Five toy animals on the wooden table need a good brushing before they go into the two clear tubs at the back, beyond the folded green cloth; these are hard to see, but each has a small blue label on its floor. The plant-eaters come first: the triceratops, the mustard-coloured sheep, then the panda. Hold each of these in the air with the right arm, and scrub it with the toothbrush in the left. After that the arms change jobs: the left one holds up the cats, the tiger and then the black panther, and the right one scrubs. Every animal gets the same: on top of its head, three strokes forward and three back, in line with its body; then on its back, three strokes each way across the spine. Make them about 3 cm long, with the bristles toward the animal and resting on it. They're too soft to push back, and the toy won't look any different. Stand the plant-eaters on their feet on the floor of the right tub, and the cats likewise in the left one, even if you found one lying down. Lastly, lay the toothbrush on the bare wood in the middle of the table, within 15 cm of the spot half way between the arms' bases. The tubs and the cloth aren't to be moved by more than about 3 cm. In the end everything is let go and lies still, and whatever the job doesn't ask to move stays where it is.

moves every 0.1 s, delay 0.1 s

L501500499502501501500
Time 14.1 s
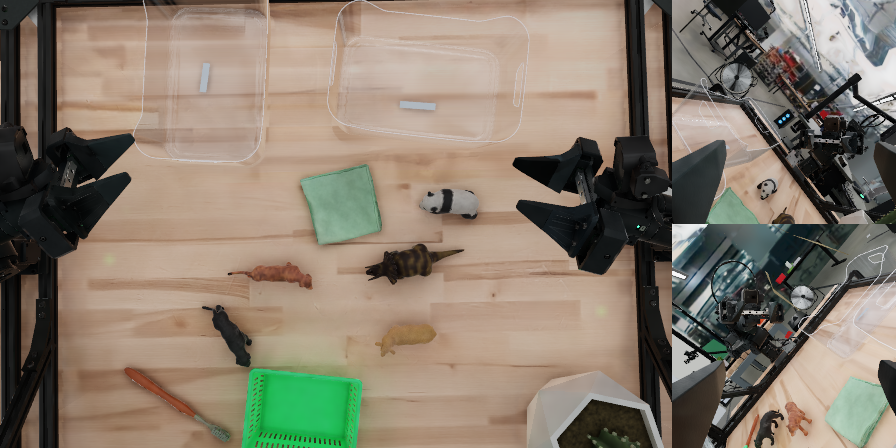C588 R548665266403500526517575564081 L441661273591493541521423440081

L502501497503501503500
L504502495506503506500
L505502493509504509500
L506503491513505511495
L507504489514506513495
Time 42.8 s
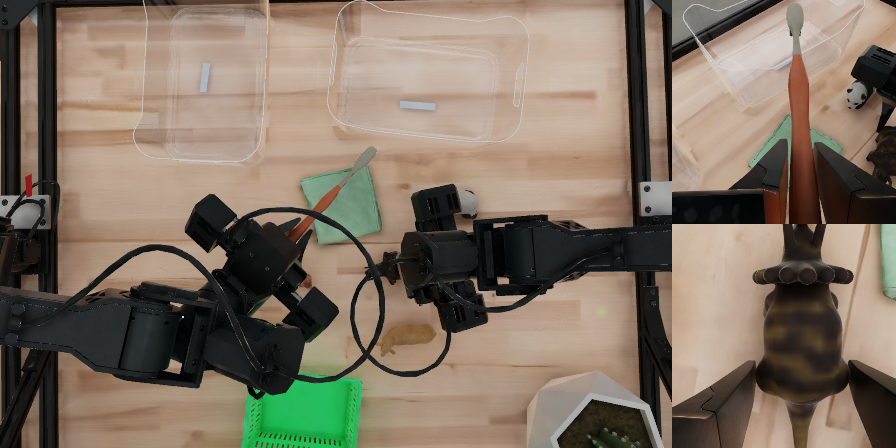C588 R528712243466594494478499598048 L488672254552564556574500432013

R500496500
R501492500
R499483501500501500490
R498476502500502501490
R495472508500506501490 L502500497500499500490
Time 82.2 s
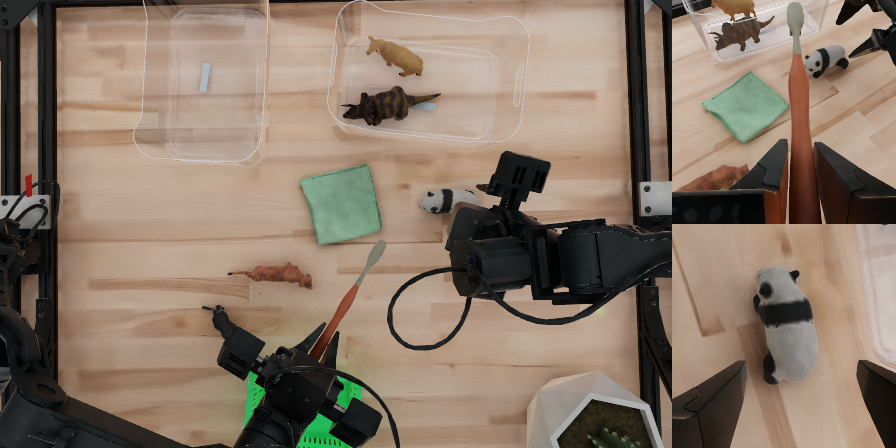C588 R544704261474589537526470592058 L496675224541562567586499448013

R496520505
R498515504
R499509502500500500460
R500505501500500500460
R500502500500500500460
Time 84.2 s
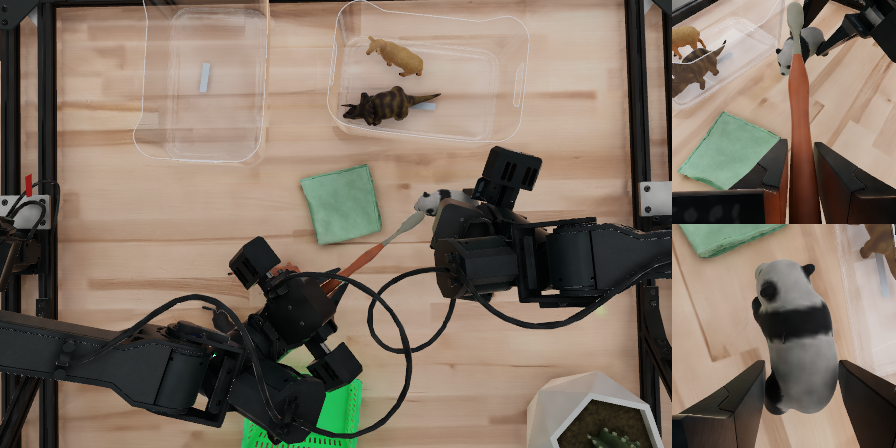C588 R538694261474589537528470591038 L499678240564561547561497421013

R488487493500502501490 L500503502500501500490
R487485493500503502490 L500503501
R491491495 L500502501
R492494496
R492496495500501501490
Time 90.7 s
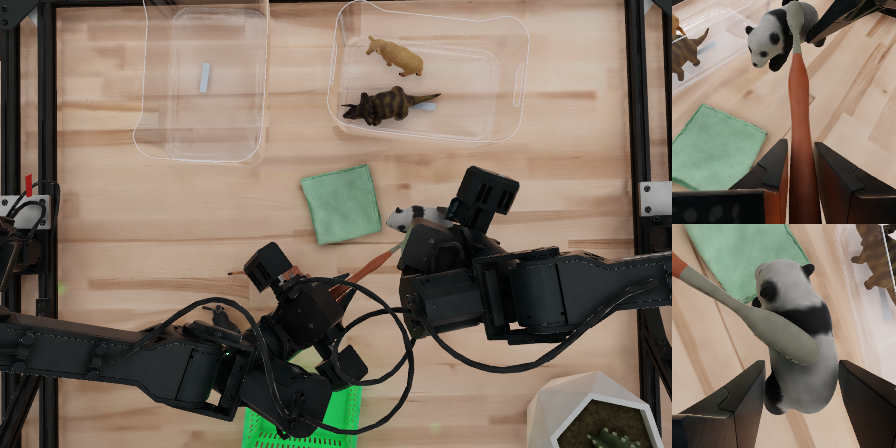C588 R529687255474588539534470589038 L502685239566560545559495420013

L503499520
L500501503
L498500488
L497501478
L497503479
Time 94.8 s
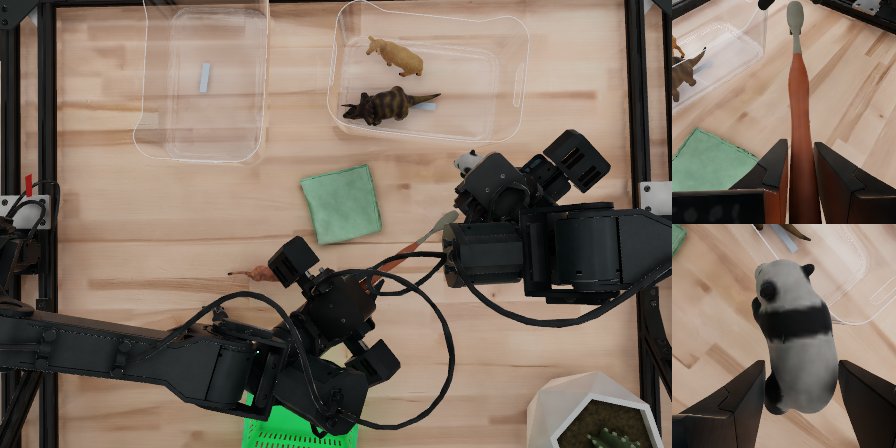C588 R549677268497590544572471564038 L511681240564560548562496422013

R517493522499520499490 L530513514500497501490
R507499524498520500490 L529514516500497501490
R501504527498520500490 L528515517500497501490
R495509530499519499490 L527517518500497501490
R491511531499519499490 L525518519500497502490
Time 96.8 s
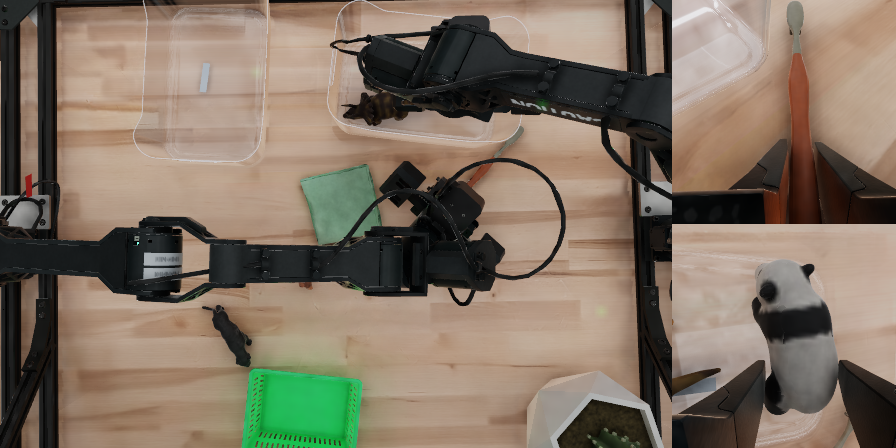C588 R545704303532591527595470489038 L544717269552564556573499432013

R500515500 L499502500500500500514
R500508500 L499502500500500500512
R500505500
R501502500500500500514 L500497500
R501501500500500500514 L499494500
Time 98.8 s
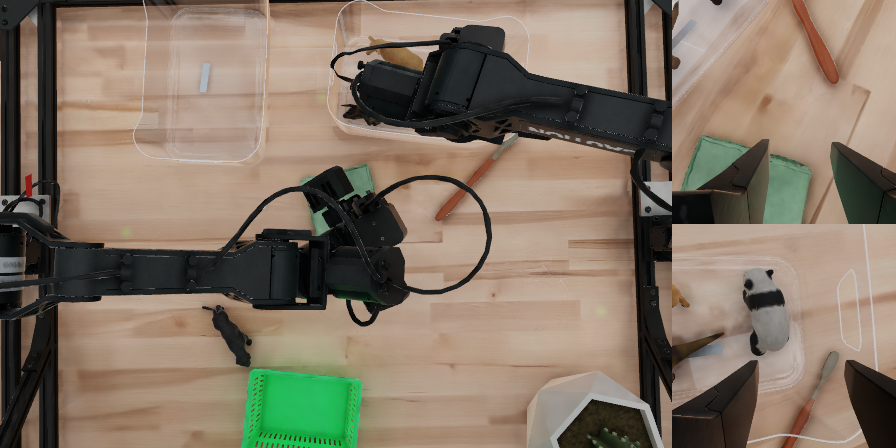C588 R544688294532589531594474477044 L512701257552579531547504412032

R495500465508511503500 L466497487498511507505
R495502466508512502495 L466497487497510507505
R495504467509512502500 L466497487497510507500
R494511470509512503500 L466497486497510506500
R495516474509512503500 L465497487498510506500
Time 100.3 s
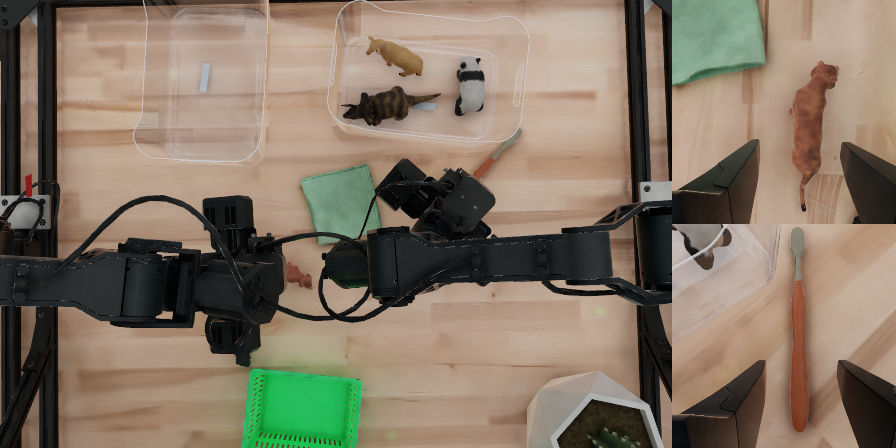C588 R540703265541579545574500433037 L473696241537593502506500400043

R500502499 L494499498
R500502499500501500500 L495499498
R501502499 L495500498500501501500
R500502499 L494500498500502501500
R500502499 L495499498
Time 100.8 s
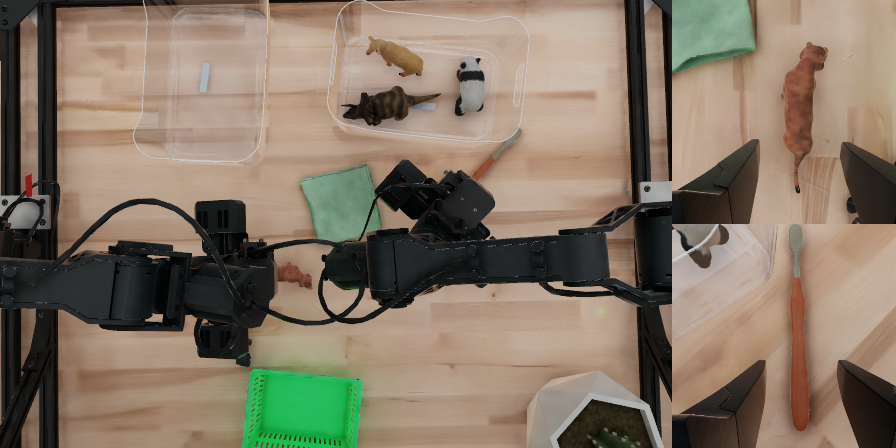C588 R540704265541579545573501432037 L470696239535594500502500400043

L496500498499502501500
L498500499
hold
hold
hold
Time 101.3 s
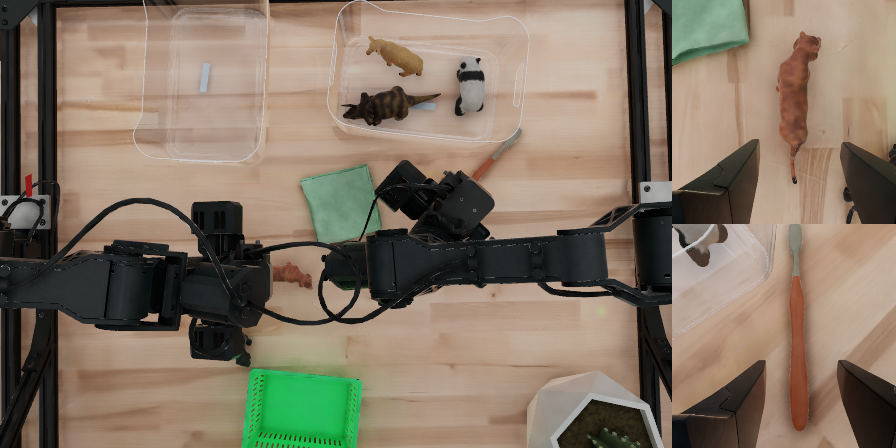C588 R540704265541579545573500432037 L468696238534594499500498400043

R501504500501501500500 L501504501
R502507502 L501508501
R505515504 L503516500
R506520506 L504520500
R507523507 L504525500
R507522507 L505525500
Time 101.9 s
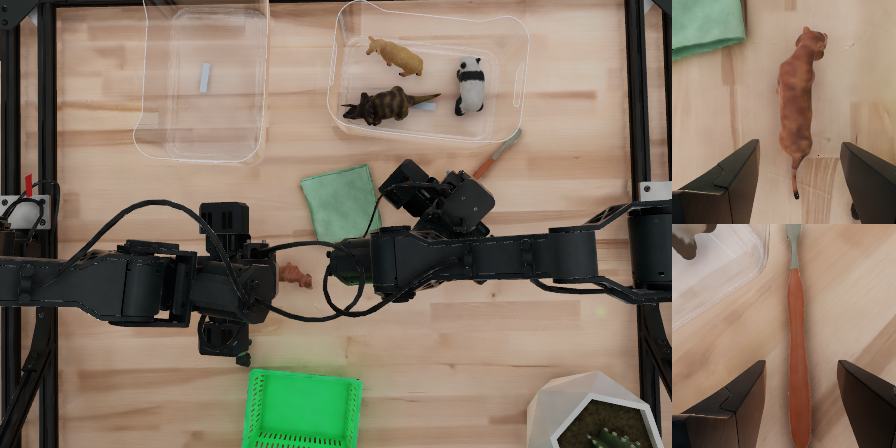C588 R541710266541579545572501431037 L469701239534594499500498400043

R506517506500500500483 L504520500
R504512505500500500483 L503514500
R502506502500500499470 L502508500501500500460
R501502501500500500479 L500505500501500500460
R501501501500500500488 L500502500500500500470
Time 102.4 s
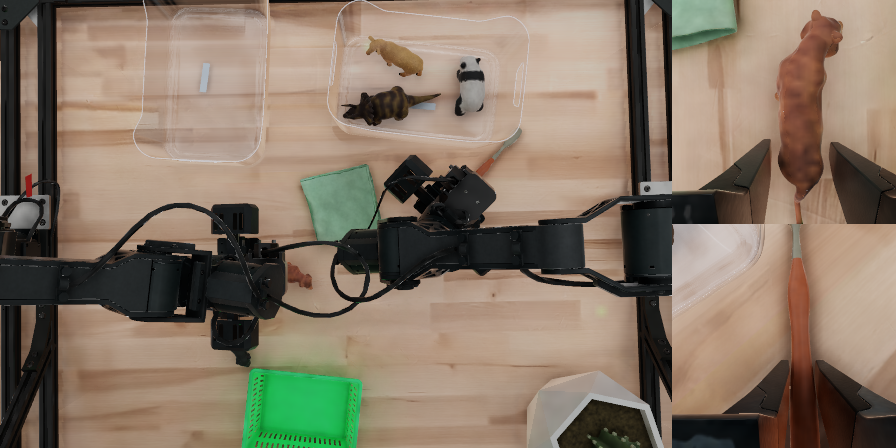C588 R544717268542579545572501431013 L471710239534594499500499400027

R501501501500500500488 L500501500500500500477
R501501500500500499488 L499501500500500500477
L499501500500500500477
R500499500
R500498500
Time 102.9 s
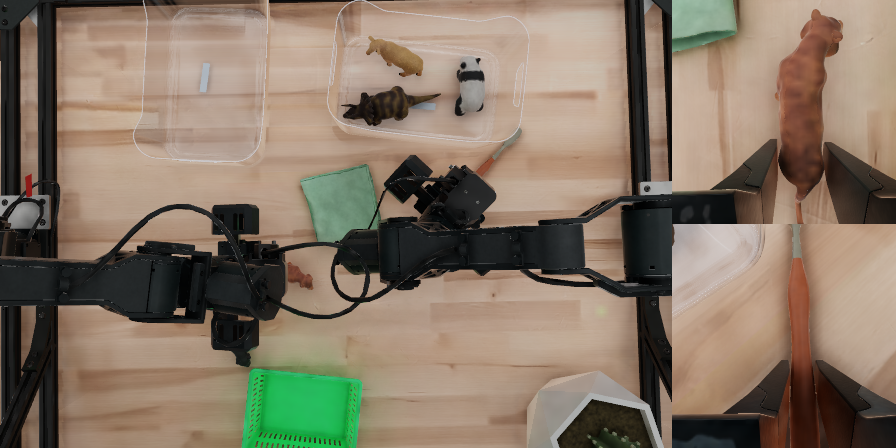C588 R544717268542579545572501431013 L471710239535594499500499400024

R500491500 L499495500
R500485500 L499490500
R501477496500498501490 L503481501
R502474493500496501490 L506474502
R503473486500493500490 L511473507
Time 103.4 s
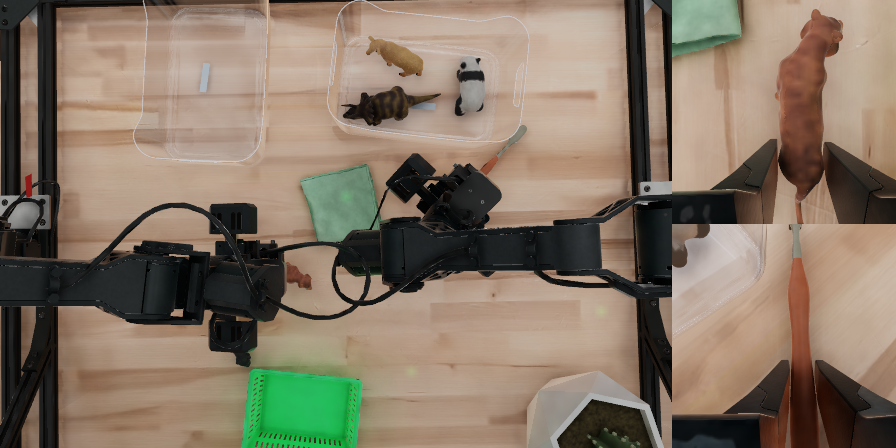C588 R544712268541579545573501431013 L471707239533594500500499400024

R504475482500490499490 L516474510
R505476476500487500490 L522478513
R506478474500485500490 L524481515
R506479473500485500490 L526482517
R506479473500485500490 L527482518
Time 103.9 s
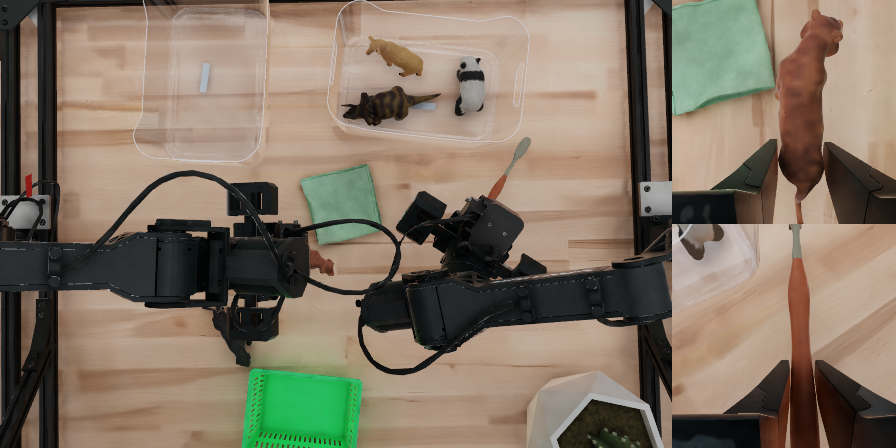C588 R546699257531579552585501448013 L480695245534594500501499400024

R503479474501484500490 L527482518
R499480475501484500490 L527482518
R491480476500483500490 L524484515
R486481477500482501490 L521486514
R480482478500480501490 L514489510
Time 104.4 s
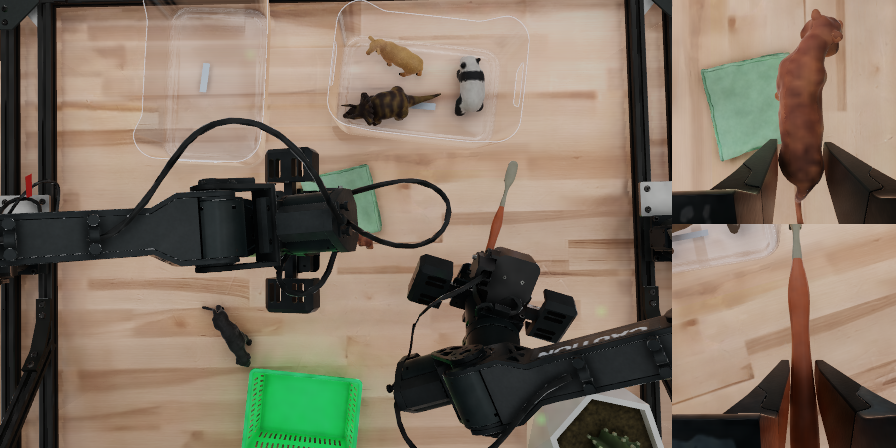C588 R545689244515579559597501474013 L492688254534594499501499400024

R477482479501480501490 L510492507
R475482480501481500490 L505496503
R475482480501481500490 L503497501
R476483480500480500490 L501498500
R476483479500480500490 L501498500
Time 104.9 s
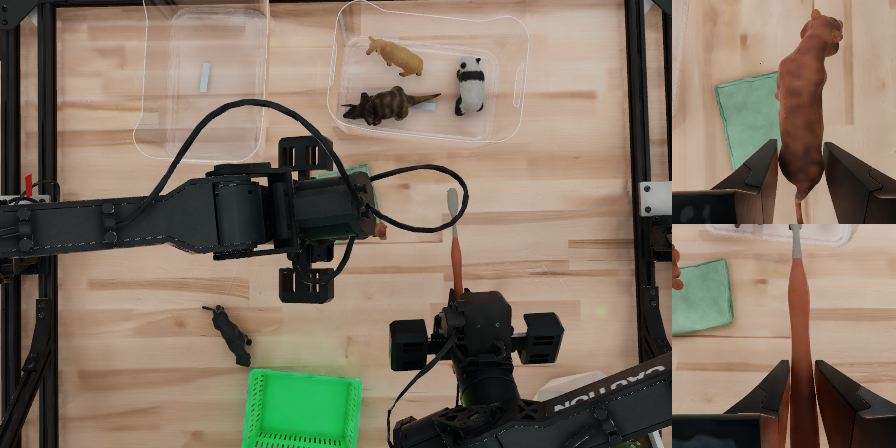C588 R534681233494579561600502508013 L496686256533594499501499400024

R476483481501481501490
R479485484501484501490
R485489490500489501490
R487493497500492500490
R487495502501493500490
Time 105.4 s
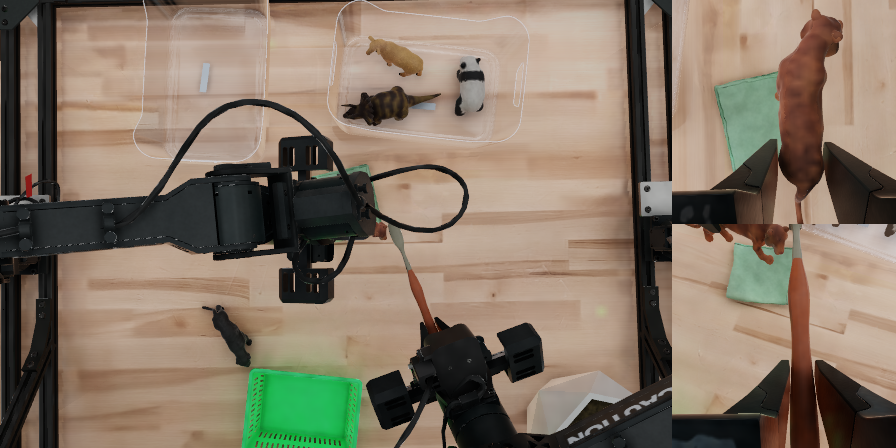C588 R525674225478579558594501534013 L496686256534594499501499400024

R488495502501494500490
R492499503500496500490
R495502505
R497503506
R497502505
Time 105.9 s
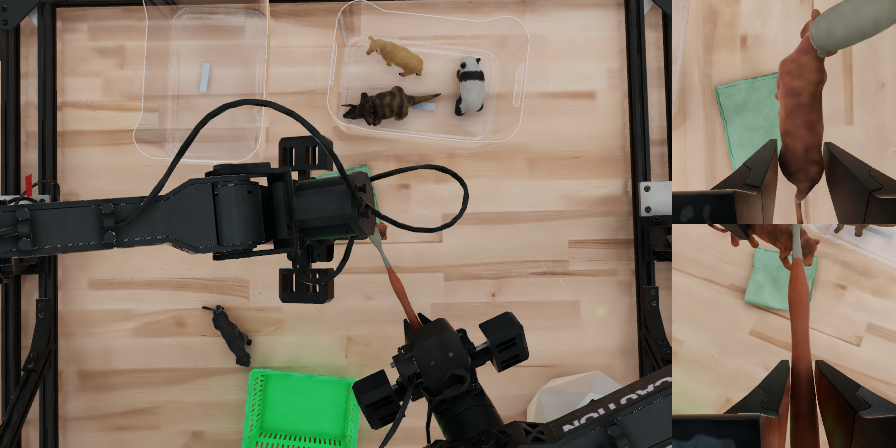C588 R520674227474579556591501541013 L496686256534594499501499400024

R497502504
R498502504
R498502504500499500490
R498501503
R499500502
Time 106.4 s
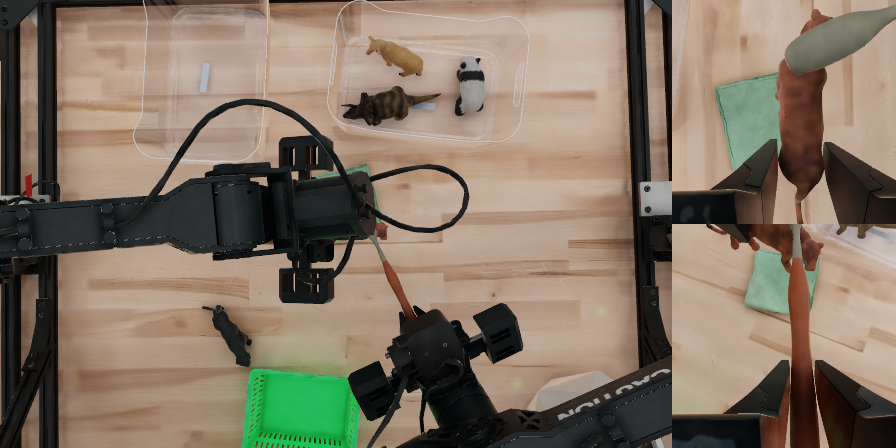C588 R519675229474579556591501541013 L496686256534594499501499400024

hold
hold
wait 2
R501506499
R502512498
R501513499
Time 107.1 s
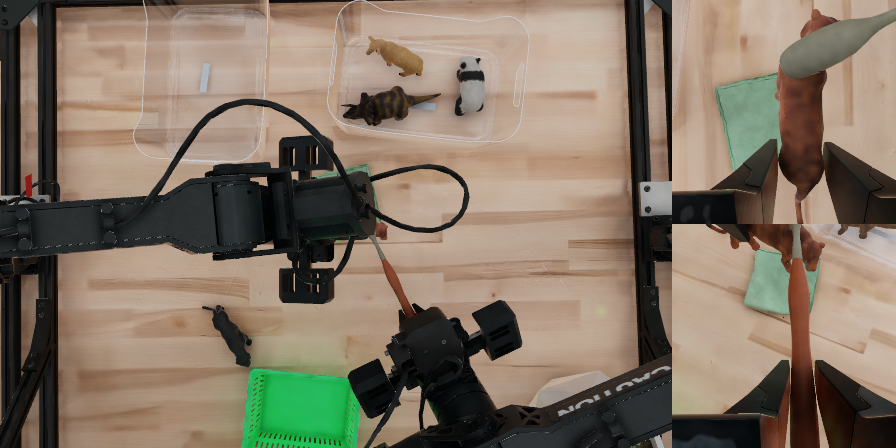C588 R519677229474579556591501542013 L496686256534594499501499400024

R500509499
R508505498
R516503497
R520503496500499499490
R520504496
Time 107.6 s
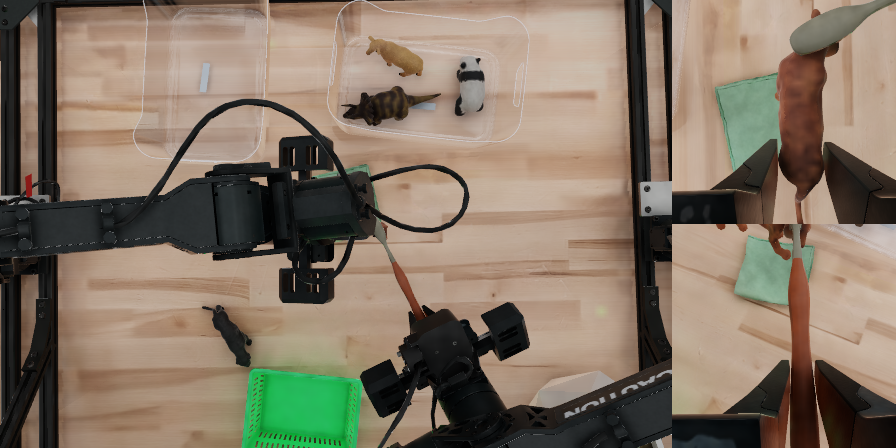C588 R523680228474579556591501542013 L496686256534594499501499400024

R504501500
R488497503
R480496504
R480498503
R496500500
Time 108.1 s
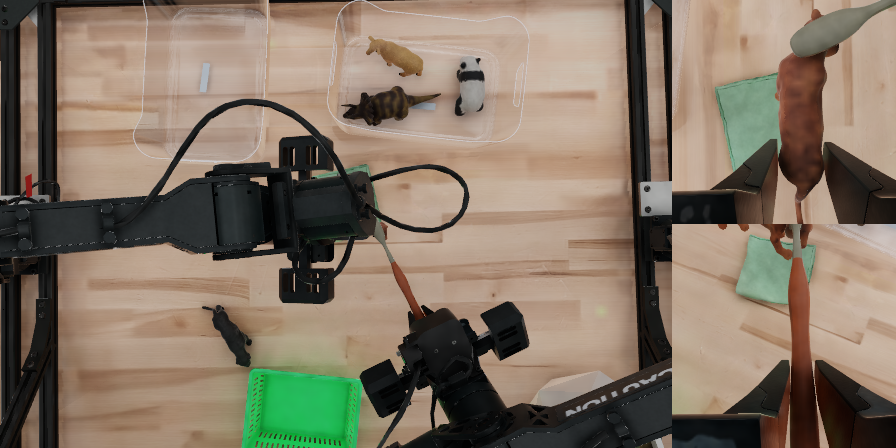C588 R521680228473579555591501542013 L496686256534594499501499400024

R512501498
R520503496
R520503496
R504501499
R488498503
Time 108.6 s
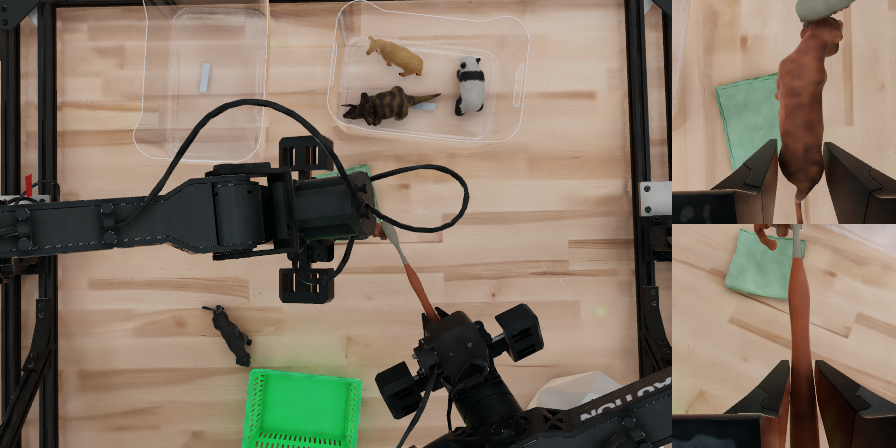C588 R526681228474579556590500543013 L496686256534594499501499400024

R479497505
R479498504
R496500500
R512500497
R520503496
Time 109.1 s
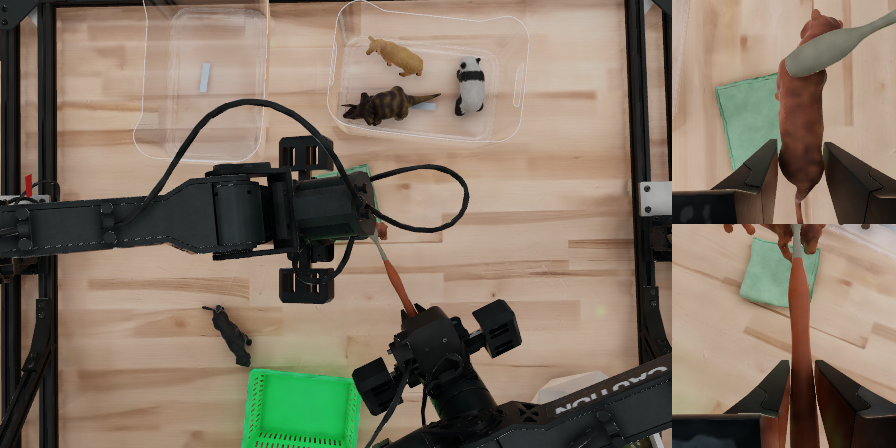C588 R521680228474579555590500543013 L496686256534594499501499400024

R520503497
R505501500
R488498502
R479497504
R479498504
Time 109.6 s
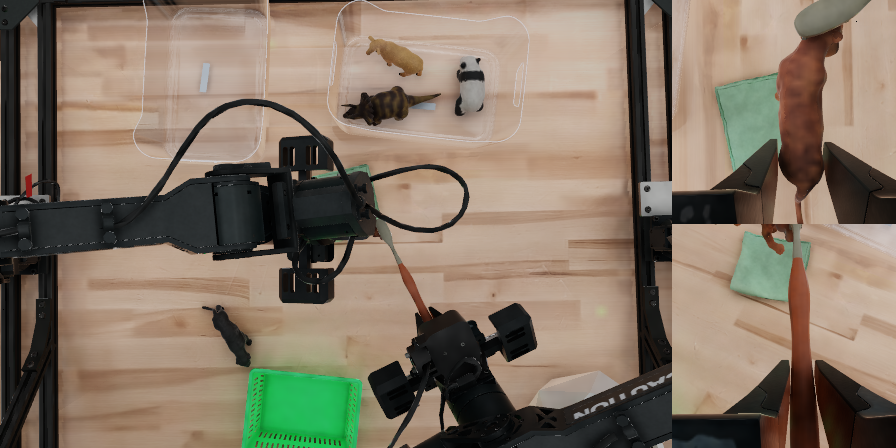C588 R523680228473579555591501542013 L496686256534594499501499400024

R487492502
R495486500
R491488496
R482493493
R484502494
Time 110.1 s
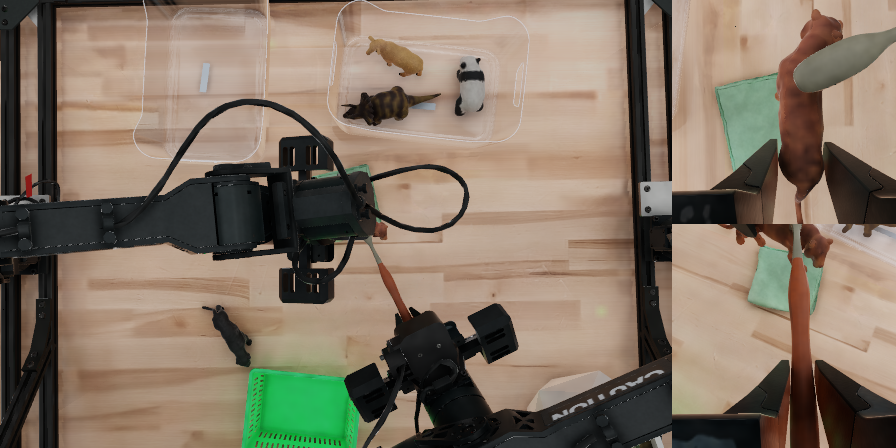C588 R518676228474579555590500543013 L496686256534594499501499400024

R490508496
R496511499
R498510500
R501507508
R503502516
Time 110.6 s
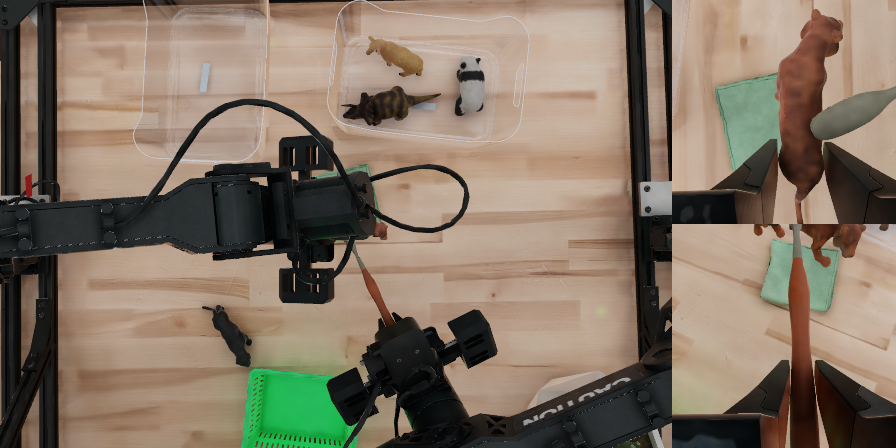C588 R513680226474579555591500542013 L496686256534594499501499400024

R503500520
R503501521
R501500504
R498500488
R496499479
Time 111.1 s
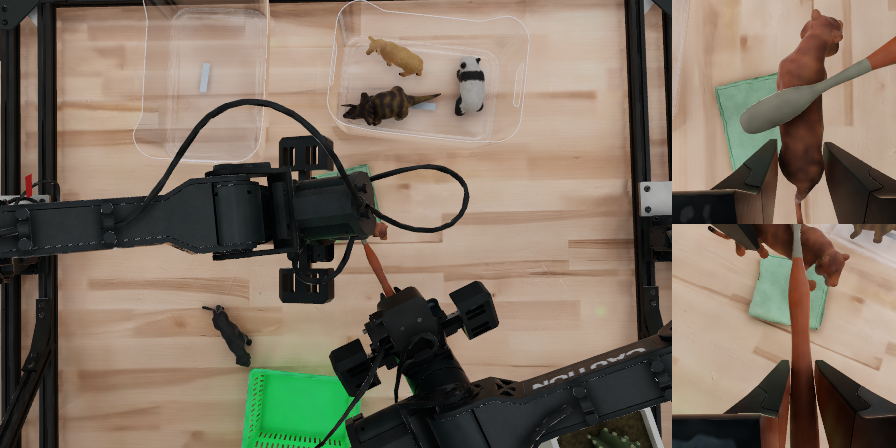C588 R514680232473579555590501543013 L496686256534594499501499400024

R497500479
R499499496
R502499512
R503501521
R504502520
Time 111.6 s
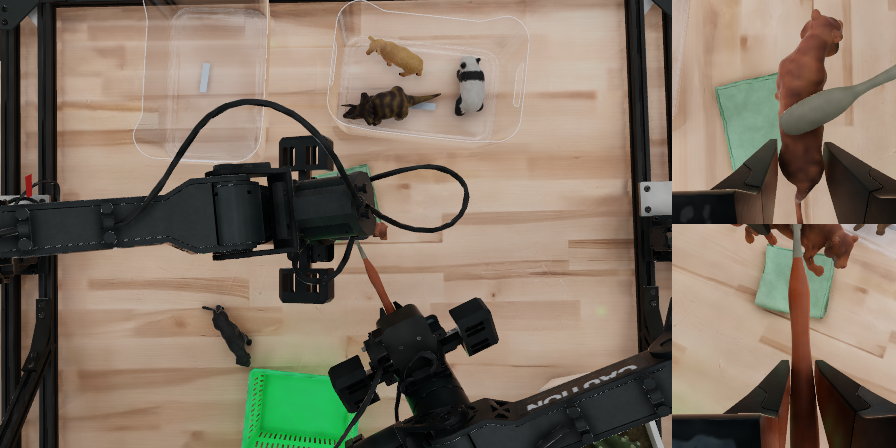C588 R514680230474579555591500542013 L496686256534594499501499400024

R501500504
R498499488
R496498479
R496500480
R499500496
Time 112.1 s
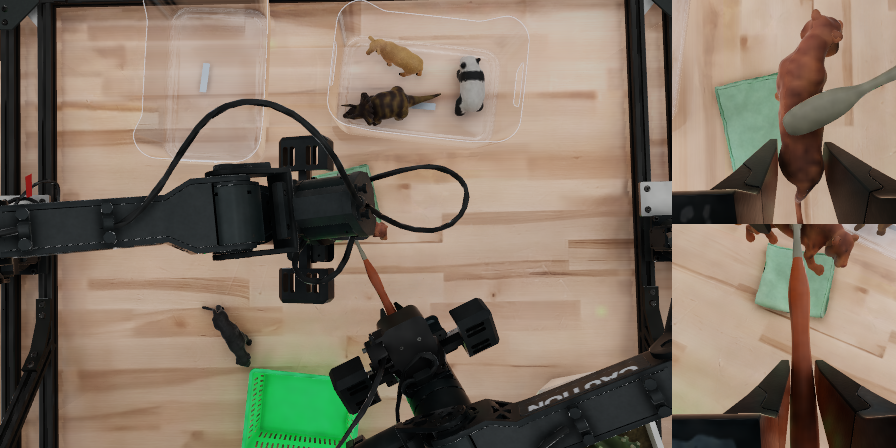C588 R514680228474579555590500543013 L496686256534594499501499400024

R502500512
R503501521
R503502521
R501500504
R498499488
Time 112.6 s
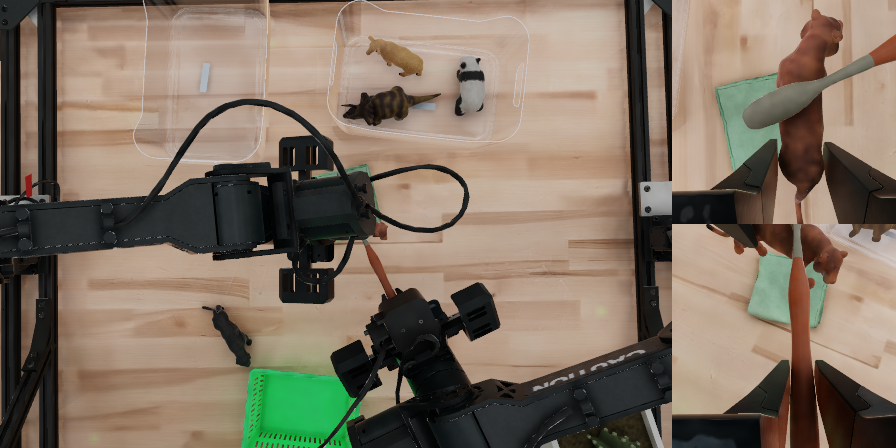C588 R514680233474579555591500542013 L496686256534594499501499400024

R496498478
R497500481
R498500488
R499494495
R500488499
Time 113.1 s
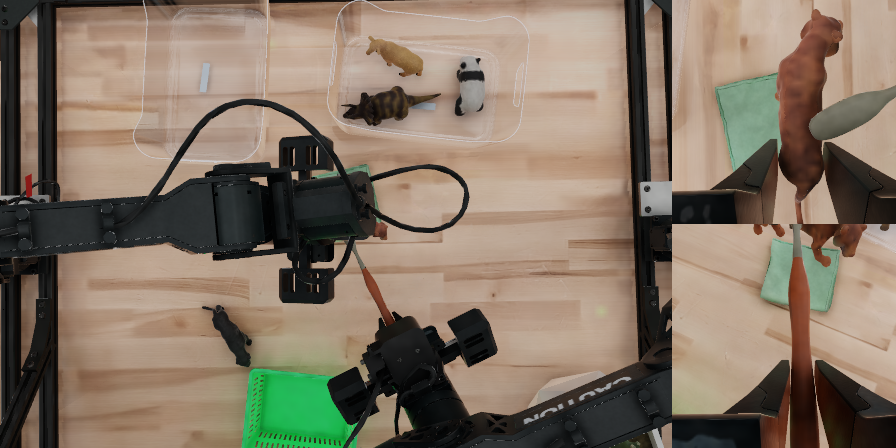C588 R513680226473579555590501543013 L496686256534594499501499400024

R500484500
R501482500
R500489500
R500496500
hold
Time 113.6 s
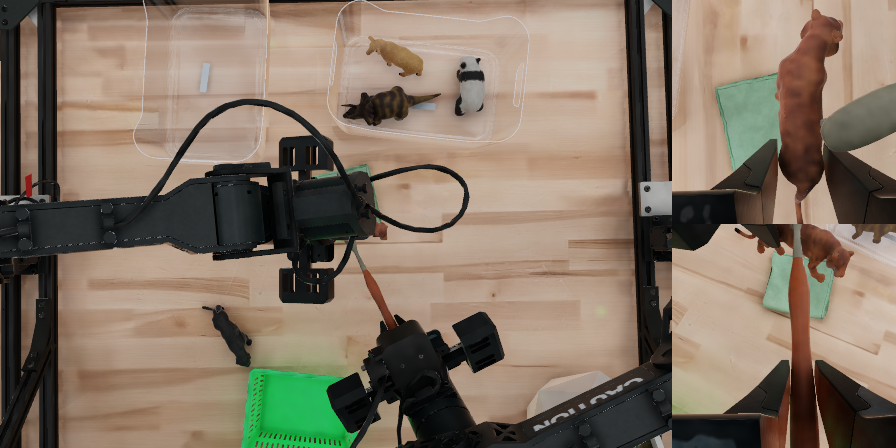C588 R513673226474579555590500543013 L496686256534594499501499400024

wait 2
L498498503500498501490
L496497506500496501490
L491494513500492500490
L487493520500488500490
L484491526500484500490
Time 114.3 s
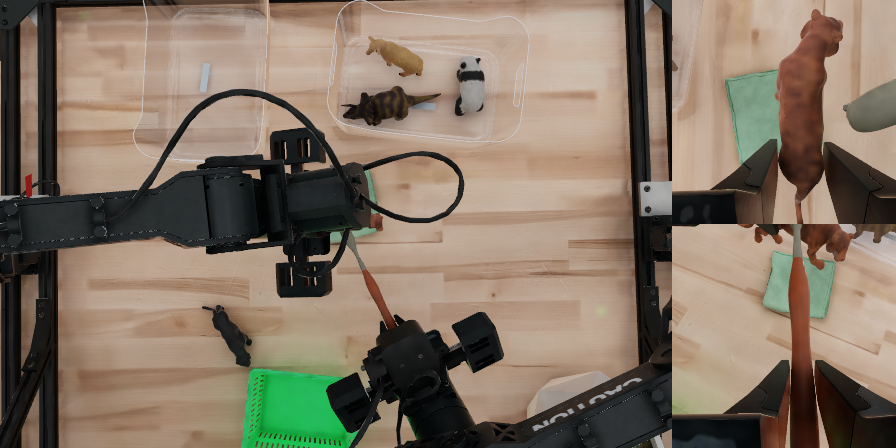C588 R513673226474579555590500543013 L493684259533594501507499400024

L482489528500482500490
L480489530500481500490
L480490530500480500490
L480489530500480500490
L480488530500481500490
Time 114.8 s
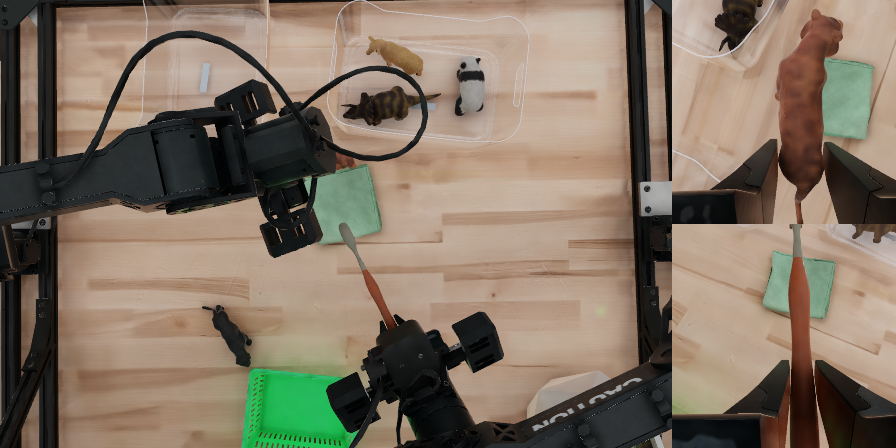C588 R513673226474579555590500543013 L484678273531594512538499408024

L480489529500482500490
L480490529500482499490
L480494529500483499490
L480498529500485500490
L480504530500488500490
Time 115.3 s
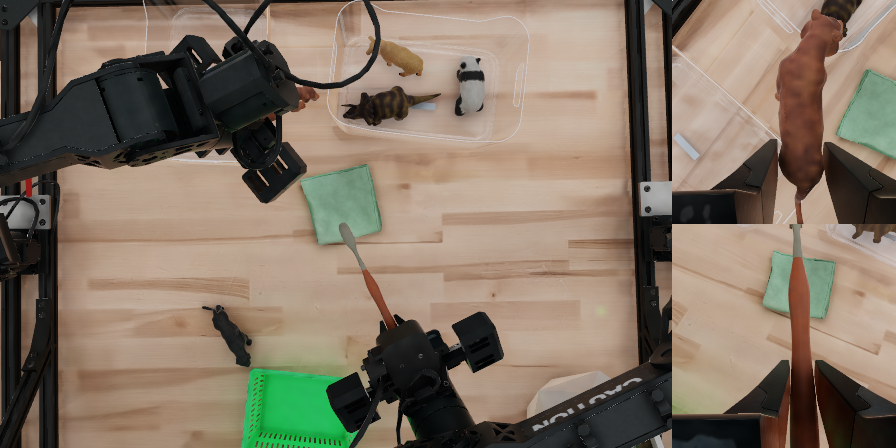C588 R513673226474579555590500543013 L474674288527594521565499424024

L480508530500490500490
L480509529500492500490
L480510529500492500490
L480510529500492500490
L480511529500492500490
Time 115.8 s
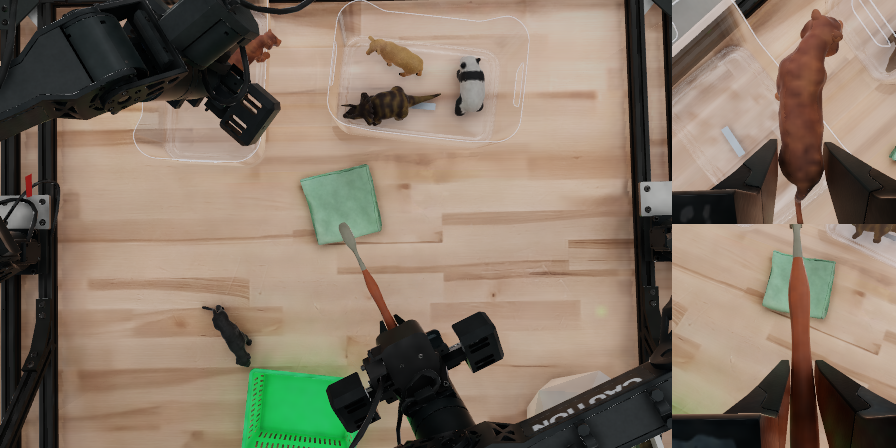C588 R513673226474579555590500543013 L465677301523594526576499435024

L481510529500492500490
L481511529500492500490
L483514526500493500490
L485517522500494500490
L490523515500496501490
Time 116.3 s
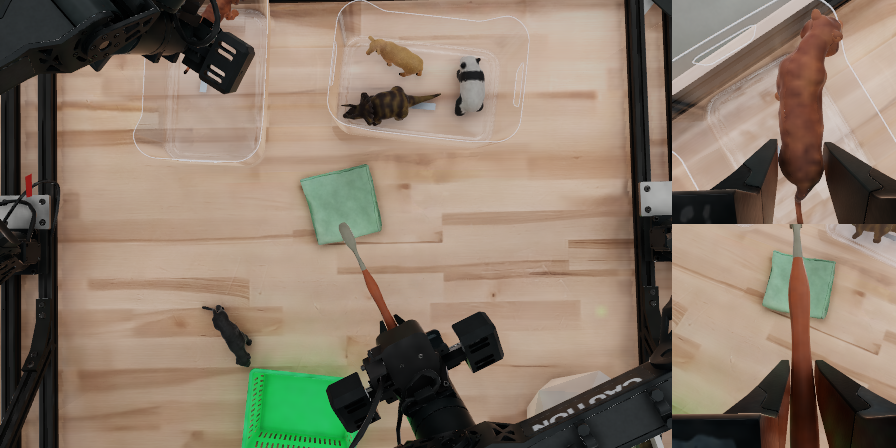C588 R513673226474579555590500543013 L454683316519594529585499447024

L493528510
L497533504
L499536501
L500535500
L500532500
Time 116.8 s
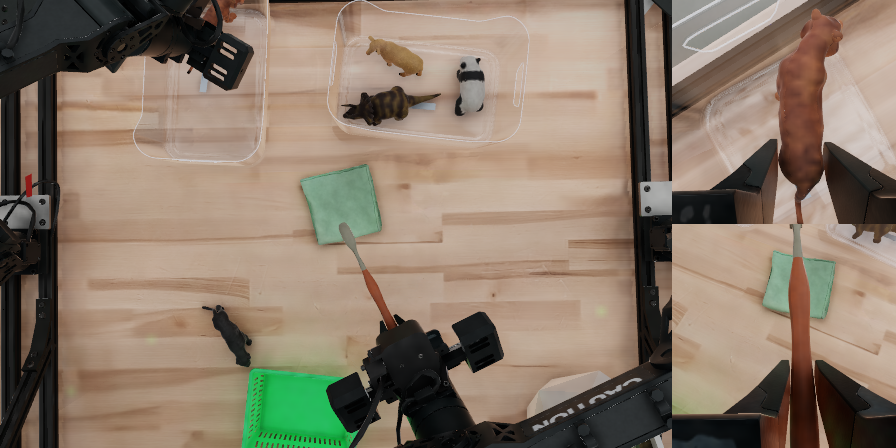C588 R513673226474579555590500543013 L452698320518594530586500449024

L500524500
L499520499
L500512500
L499508499
L500503500499500500514
